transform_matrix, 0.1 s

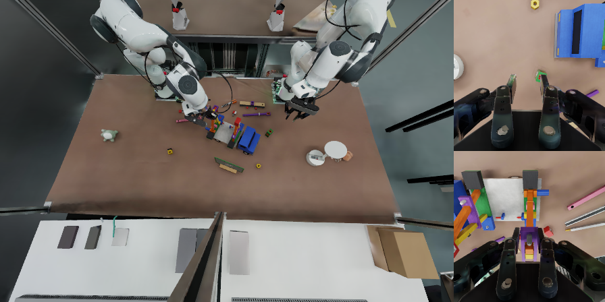R 411 -88 297, -22 10 -97, -42 -91 0, 27. L 452 368 365, 19 -8 -98, -42 -91 0, 32. Camera 877 25 1053, -31 0 -95, -2 100 0
right matrix: 0.881 -0.417 -0.224 0.411 -0.405 -0.909 0.100 -0.088 -0.245 0.003 -0.970 0.297; gripper: 0.027
left matrix: 0.889 -0.418 0.187 0.452 -0.410 -0.909 -0.081 0.368 0.204 -0.004 -0.979 0.365; gripper: 0.032

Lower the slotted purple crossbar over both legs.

right matrix: 0.882 -0.415 -0.223 0.410 -0.403 -0.910 0.100 -0.090 -0.244 0.002 -0.970 0.270; gripper: 0.000
